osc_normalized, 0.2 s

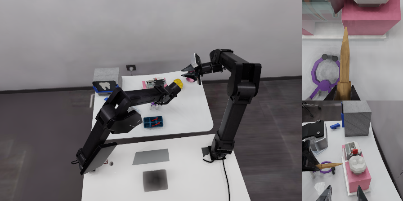R 410 -203 205, 12 93 -35, 99 -13 1, 28. L 333 -66 83, 49 4 -87, 7 -100 -1, 13. Camera -115 12 931, 46 -3 -89, -10 -100 -2

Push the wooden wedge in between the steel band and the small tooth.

[0.000, 0.000, 0.000, 0.000, 0.000, 0.000, 0.34, 0.000, 0.000, 0.002, 0.000, 0.000, 0.000, 1.00]
